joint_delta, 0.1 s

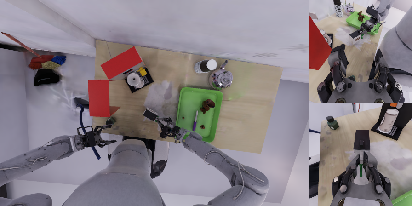R joints -52 -27 -18 -96 -57 4 -36, 185 -120 85, 35 87 -36, 93 -38 -2, 10. L joints 91 -11 -22 -120 64 -7 33, 122 118 220, 28 -92 -27, -92 -34 20, 74. Camera 435 -65 912, -18 -3 -98, 11 -99 1

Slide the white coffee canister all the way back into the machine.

R554589523360516486573490 L500500500500500500500501
